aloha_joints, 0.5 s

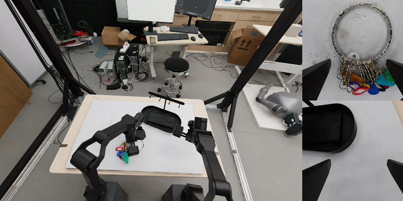R joints -7 69 45 -33 -10 15, 305 -224 118, 56 11 -82, -23 -93 -28, 84. L joints -27 101 66 -59 -3 45, 260 99 44, -4 8 -100, -95 -31 1, 86. Camera -66 -14 833, 66 0 -75, 4 -100 3
[-0.473, 1.757, 1.155, -1.036, -0.053, 0.786, 1.00, -0.115, 1.201, 0.789, -0.575, -0.171, 0.262, 0.98]

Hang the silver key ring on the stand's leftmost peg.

[-0.472, 1.771, 1.120, -0.987, -0.053, 0.785, 0.52, -0.115, 1.201, 0.789, -0.575, -0.171, 0.262, 1.00]
